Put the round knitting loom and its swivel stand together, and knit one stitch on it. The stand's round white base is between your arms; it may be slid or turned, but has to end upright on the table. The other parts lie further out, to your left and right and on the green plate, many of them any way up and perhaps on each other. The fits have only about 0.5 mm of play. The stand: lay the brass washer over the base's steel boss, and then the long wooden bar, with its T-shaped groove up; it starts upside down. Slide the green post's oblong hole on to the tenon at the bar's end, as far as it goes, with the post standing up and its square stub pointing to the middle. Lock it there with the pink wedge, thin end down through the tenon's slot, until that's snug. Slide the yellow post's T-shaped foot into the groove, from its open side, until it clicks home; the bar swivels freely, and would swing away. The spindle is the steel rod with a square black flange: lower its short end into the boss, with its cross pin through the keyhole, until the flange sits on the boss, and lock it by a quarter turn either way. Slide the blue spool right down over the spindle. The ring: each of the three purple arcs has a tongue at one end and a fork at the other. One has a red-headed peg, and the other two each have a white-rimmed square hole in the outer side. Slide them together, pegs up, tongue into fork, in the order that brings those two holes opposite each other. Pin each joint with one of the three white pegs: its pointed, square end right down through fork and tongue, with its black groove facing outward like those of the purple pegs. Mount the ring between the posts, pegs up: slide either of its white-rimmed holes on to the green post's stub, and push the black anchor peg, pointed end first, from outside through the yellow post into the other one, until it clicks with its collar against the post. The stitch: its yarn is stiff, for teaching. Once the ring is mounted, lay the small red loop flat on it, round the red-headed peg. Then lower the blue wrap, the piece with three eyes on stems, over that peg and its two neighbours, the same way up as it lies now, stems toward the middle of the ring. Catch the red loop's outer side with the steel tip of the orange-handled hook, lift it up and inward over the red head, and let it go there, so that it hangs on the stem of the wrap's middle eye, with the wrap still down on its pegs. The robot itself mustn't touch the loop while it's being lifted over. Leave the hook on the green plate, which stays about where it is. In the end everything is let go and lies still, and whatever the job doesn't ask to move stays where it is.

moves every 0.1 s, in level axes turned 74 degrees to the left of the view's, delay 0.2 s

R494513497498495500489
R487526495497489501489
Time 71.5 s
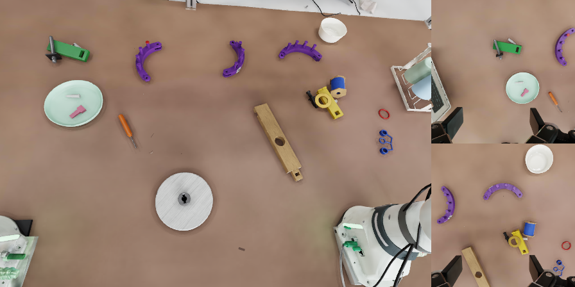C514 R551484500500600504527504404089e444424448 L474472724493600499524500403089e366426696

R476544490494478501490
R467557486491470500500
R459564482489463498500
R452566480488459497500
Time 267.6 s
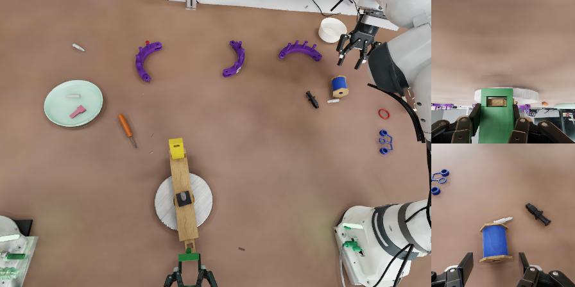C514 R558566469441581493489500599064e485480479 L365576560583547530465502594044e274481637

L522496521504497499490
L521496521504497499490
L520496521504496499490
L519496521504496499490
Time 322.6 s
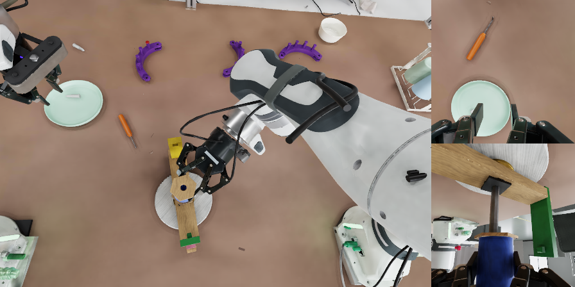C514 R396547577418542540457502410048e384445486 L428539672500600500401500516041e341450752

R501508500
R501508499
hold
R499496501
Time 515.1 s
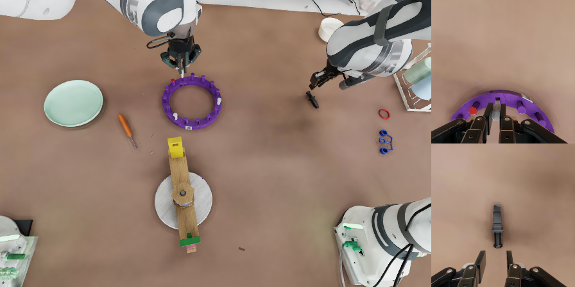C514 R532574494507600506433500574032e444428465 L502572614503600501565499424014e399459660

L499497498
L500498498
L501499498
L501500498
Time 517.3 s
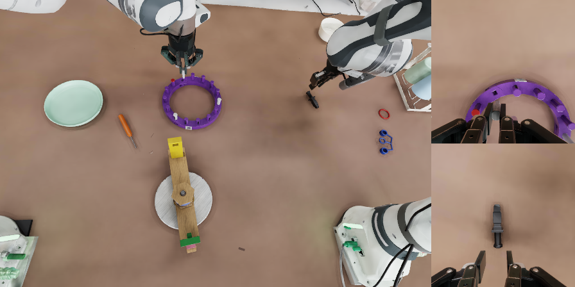C514 R532574494507600506433500574032e444428465 L501569612499600497519497402014e400459663

L503493505502547499490
L503495505502547499490
L504496505502547499490
L505499505502544499490
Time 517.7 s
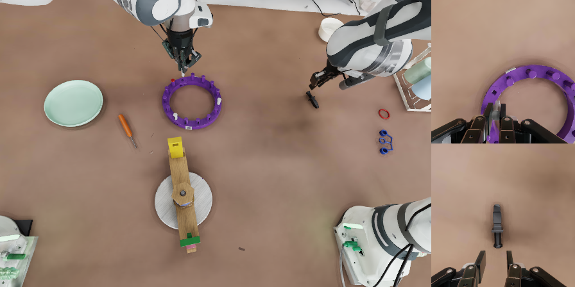C514 R532574494507600506433500574032e444428465 L500567612497600496470496405014e401459666

L506501504501540499490
L506514504502527498490
L507525503502516498490
L506524503502508498490
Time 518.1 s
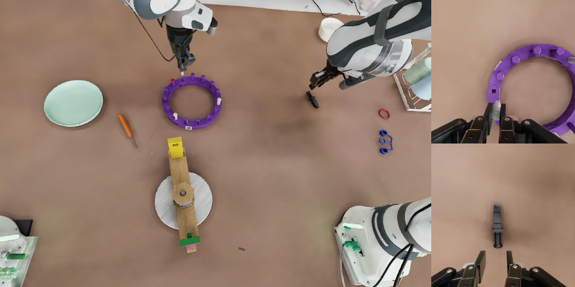C514 R532574494507600506433500574032e444428465 L500565613495600497435495424014e402459669

L507519501502504498490
L509511500501503497490
L510505500501502496490
L510502501501502496490
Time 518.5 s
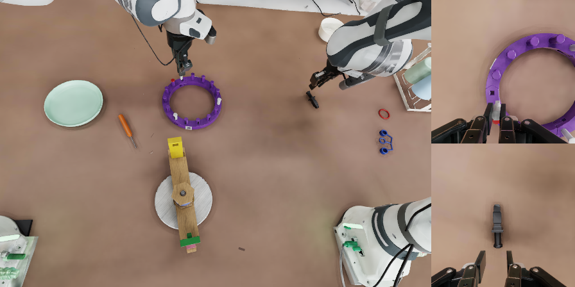C514 R532574494507600506433500574032e444428465 L499570613493600498426494433014e404461669

L509502501501501496490
L507503501501501497490
L505504501
L502504500
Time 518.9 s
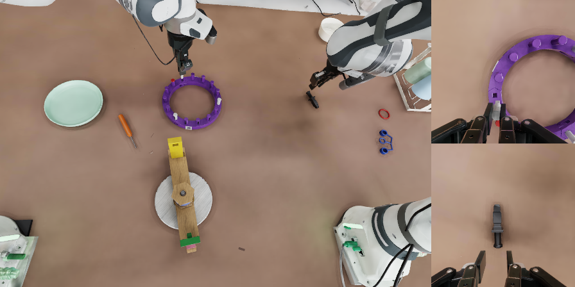C514 R532574494507600506433500574032e444428465 L500570614495600499425496435014e404462669

L501502499
hold
hold
hold
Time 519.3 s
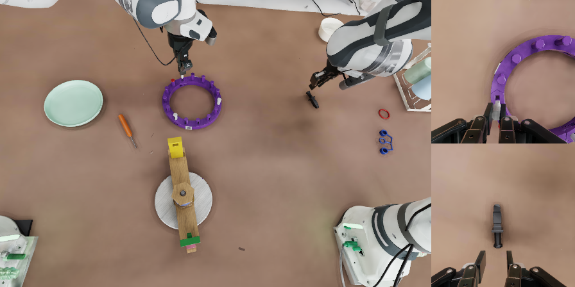C514 R532574494507600506433500574032e444428465 L501571614497600499424497435014e405463669

hold
hold
hold
L499502501
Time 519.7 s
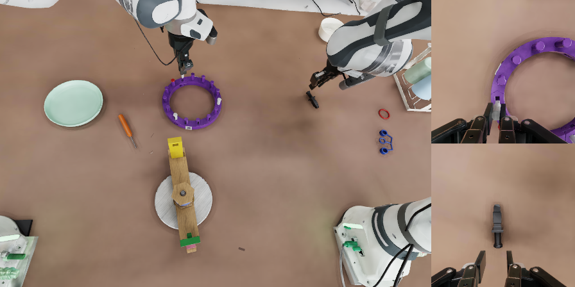C514 R532574494507600506433500574032e444428465 L502571613497600499425497434014e405463669

L500504502500500499490
L500505502
L500506501
L499506502
L498506502
L498506502
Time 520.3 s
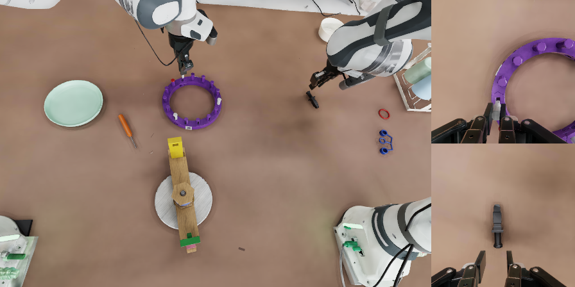C514 R532574494507600506433500574032e444428465 L502572613497600499425497434014e405463669

L498506502
L498506502
L498506502
L499506502
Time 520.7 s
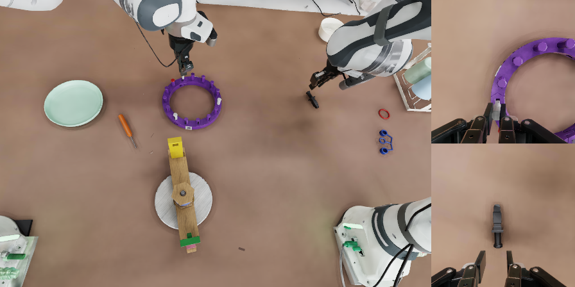C514 R532574494507600506433500574032e444428465 L502573613497600499425497434014e405464669

L499506503
L499505503
L499505503
L499505503
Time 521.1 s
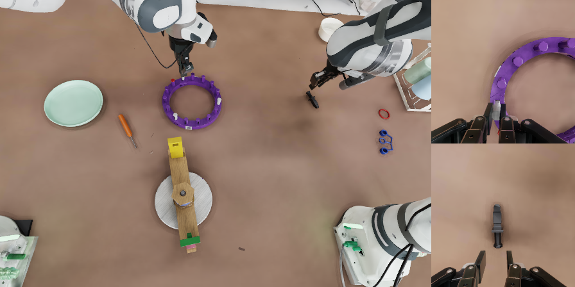C514 R532574494507600506433500574032e444428465 L502574613497600499425497434014e405464669

L499505503
L499504503
L499504503
L499504503
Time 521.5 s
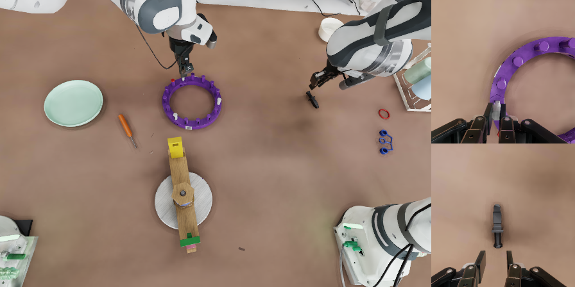C514 R532574494507600506433500574032e444428465 L502575613497600499425497434014e406465669

L499504503
L499503503
L499503502
L499502502
hold
L499498501
L499497500
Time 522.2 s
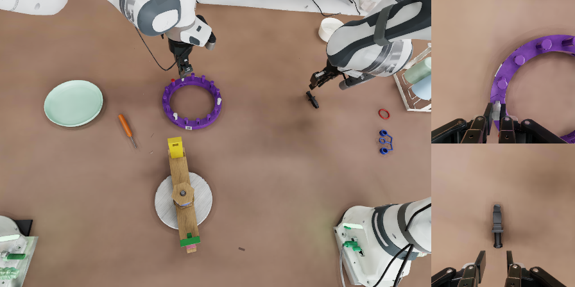C514 R532574494507600506433500574032e444428465 L502576614498600499425497434014e406465669

L499497500
L499497500
L499497500
L499497500
L499497500
L499497500
L500498500501500501490
L500499500502501501490
L500501500
L500502501
L500504501
L500505501
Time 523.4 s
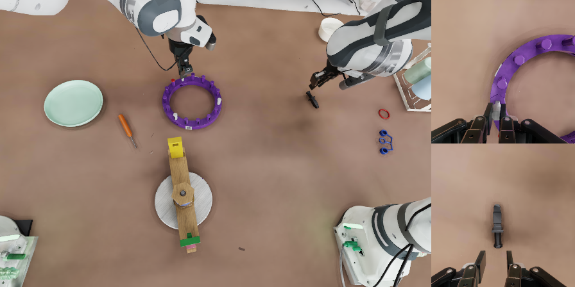C514 R532574494507600506433500574032e444428465 L502576614498600499424498435014e406465669

L500506501
L500507501
L500508501
L500510501
L500511501
L500512501
L500513501
L501513500
L501512500
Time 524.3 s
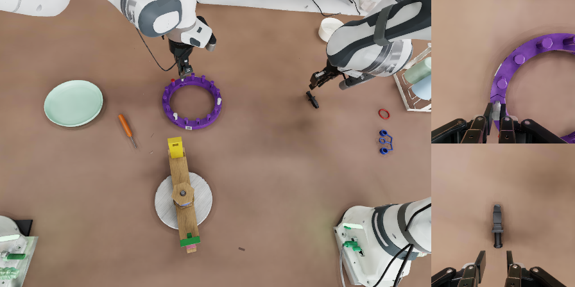C514 R532574494507600506433500574032e444428465 L501577614498600500424498435014e405465669

L501511500
L502511500
L502510500
L502510500
L502509499
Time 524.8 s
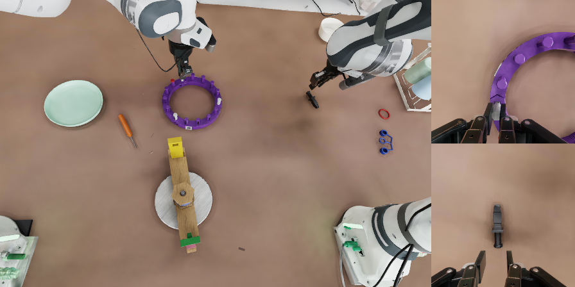C514 R532574494507600506433500574032e444428465 L501578614498600500424498435014e406465669

L503507499
L503504498
L503502498
L502502499
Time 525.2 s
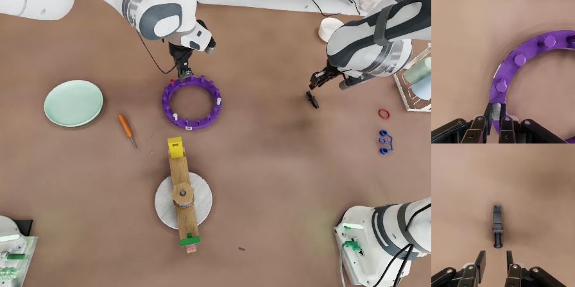C514 R532574494507600506433500574032e444428465 L501580614497600500424498435014e406466668

L501502499
hold
hold
hold
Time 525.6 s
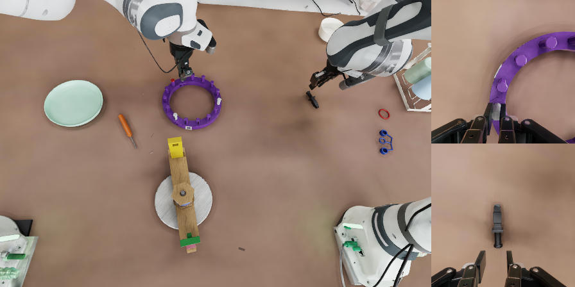C514 R532574494507600506433500574032e444428465 L502580614497600500424498435014e406467668

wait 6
R500509500
R500517501
R501518502
R503520503
R505519503
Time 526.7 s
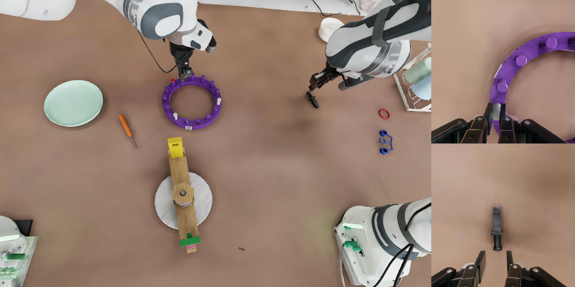C514 R532576494506600506433500575032e445429466 L502580614497600500424498435014e406467668

R505517503
R505514503
R505512502
R504510503502499498500
